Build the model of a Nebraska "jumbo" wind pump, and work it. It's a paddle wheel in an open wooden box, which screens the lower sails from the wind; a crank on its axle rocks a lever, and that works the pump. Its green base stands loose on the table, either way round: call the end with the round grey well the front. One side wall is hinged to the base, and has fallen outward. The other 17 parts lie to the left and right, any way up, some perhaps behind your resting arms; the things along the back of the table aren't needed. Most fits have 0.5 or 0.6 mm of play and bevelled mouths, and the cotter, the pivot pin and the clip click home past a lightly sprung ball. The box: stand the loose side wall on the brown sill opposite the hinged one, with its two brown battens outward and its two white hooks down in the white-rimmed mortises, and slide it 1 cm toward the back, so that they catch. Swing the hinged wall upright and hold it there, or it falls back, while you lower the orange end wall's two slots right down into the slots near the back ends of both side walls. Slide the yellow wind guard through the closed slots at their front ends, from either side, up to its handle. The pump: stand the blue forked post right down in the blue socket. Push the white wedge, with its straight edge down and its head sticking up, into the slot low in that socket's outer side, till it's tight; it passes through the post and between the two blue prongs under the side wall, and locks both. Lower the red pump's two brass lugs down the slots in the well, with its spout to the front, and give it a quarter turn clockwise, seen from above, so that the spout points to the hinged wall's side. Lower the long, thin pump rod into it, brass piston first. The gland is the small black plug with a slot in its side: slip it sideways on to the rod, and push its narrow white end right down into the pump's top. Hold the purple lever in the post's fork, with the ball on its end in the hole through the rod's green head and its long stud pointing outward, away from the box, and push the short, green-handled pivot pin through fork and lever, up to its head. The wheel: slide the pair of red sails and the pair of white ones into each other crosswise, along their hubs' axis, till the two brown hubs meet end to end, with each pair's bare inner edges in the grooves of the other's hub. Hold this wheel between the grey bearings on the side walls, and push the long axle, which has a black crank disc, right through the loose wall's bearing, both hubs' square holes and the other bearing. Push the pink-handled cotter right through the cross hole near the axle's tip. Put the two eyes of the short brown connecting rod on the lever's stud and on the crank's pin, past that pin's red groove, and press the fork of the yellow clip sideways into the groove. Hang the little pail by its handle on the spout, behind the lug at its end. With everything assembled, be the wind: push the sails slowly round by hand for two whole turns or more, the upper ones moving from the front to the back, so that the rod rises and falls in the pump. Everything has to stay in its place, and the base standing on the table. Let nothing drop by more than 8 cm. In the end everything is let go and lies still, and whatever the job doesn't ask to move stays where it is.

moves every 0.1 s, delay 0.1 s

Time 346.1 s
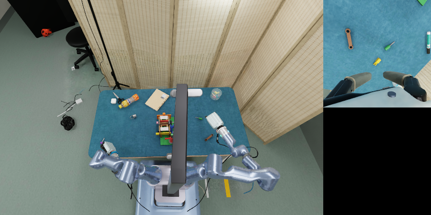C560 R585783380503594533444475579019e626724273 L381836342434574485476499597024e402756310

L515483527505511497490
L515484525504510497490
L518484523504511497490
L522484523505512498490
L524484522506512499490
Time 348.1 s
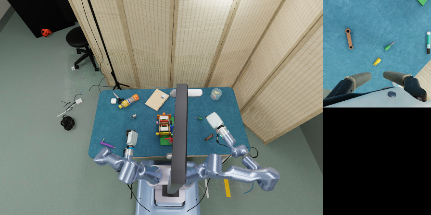C560 R585783380503594533444475579020e626724273 L432817369445563555547469583024e407762315

L525500500504507502490e502510491
L528501498505508504490
L537503497505511504490
L524502498503507502490
L525502498503507503490
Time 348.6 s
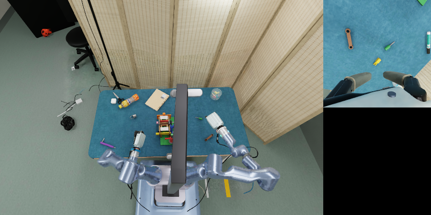C560 R585783380503594533444475579020e626724273 L446817369451556567560466572024e411768314

L531501497505509505490
L538502496505511505490e511511499
L537502496505511505490e510510499
L537502496505511505490
L533502496505511505490
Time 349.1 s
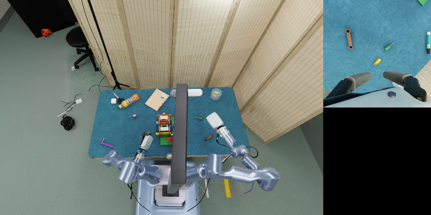C560 R585783380503594533444475579020e626724273 L464817368459544580576467557024e417772315

L535503495506512506490
L536502495506512507490
L532502495505510505490
L531502495505511505490
L534502495507513507490
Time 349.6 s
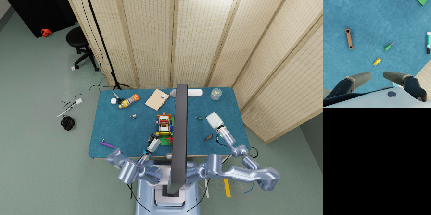C560 R585783380503594533444475579020e626724273 L480818366471532590588471538024e423775319

L528501495505511506490
L528501495505511506490
L533502494507513507490e507500506
L525502495505510505490e503501502
L523501495505510505490
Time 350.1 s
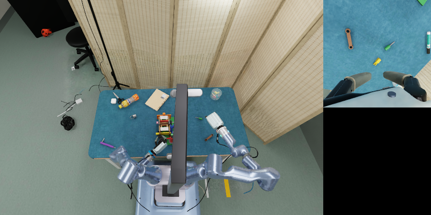C560 R585783380503594533444475579020e626724273 L494818364487520597596479517024e428775323

L528501495508513507490
L532502493509515508490
L528502492507514508490
L520501494505510506490
L516501496505509504490
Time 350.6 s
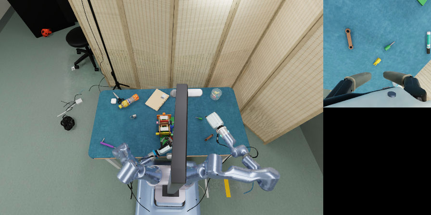C560 R585783380503594533444475579020e626724273 L506819361505509599599489496024e432774327

L514501496505508504490
L512502496504507504490e501498503
L510502496503505503490e499498501
L505501500502503502490
L505501500502503502490
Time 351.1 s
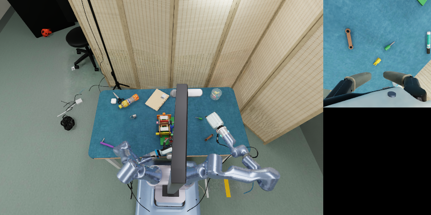C560 R585783380503594533444475579020e626724273 L512819359517503599599495483024e434772330

L506501499502504502490
L506501498503504502490
L506501498503504502490
L504502499501502502490
L502501500
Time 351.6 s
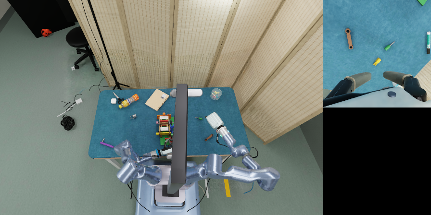C560 R585783380503594533444475579020e626724273 L515819359522500597597499478024e435772331

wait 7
L499501500
L498501499
L498501499
hold
hold
hold
L500500502500501501490
L501499505
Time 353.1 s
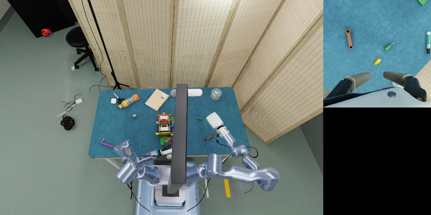C560 R585783380503594533444475579020e626724273 L515819359523500597597500477024e435771332

L501499507
L502500507
L502500507
L502500507
L503500508
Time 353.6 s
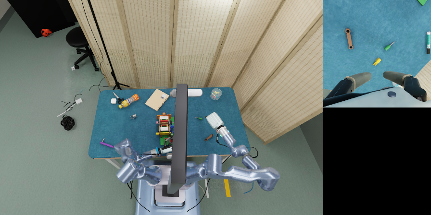C560 R585783380503594533444475579020e626724273 L516819361524501597597500476024e435770333

L503500508
L502500507
L501500503
hold
hold
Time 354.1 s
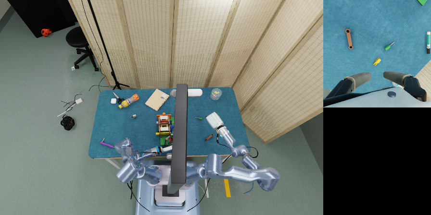C560 R585783380503594533444475579020e626724273 L516819364523500597597500477024e436769335

hold
L501500500495501501490
L501500500490501503490
L500499501489501504490
L500499501489501504490
L500500501489501504490
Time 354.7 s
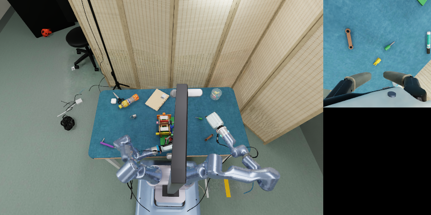C560 R585783380503594533444475579020e626724273 L517819364525516596597500475024e435763338

L501500501488501504490
L500499501493501502490
L500498501
hold
hold
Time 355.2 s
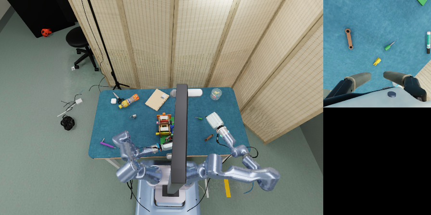C560 R585783380503594533444475579020e626724273 L517819364525527593597500474024e434757342

hold
L500499501501499499490
L499499502502498499490
hold
hold
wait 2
